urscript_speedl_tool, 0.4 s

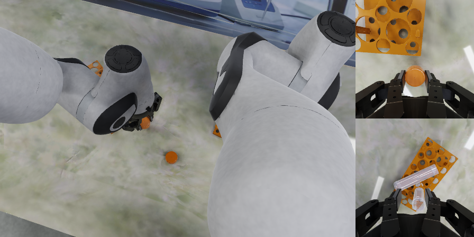R 218 699 313, -6 100 6, 10 7 -99, 40. L -97 828 325, 1 100 0, 74 -1 68, 32. Camera 872, 0 93 37, 100 0 0

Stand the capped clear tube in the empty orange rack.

speedl(in_tool([-0.009, -0.035, 0.004, -0.18, 0.03, -0.71]), a=5) # right
rq_move(135) # right
speedl(in_tool([0.000, 0.000, 0.000, 0.00, 0.00, 0.00]), a=5) # left
rq_move(255) # left
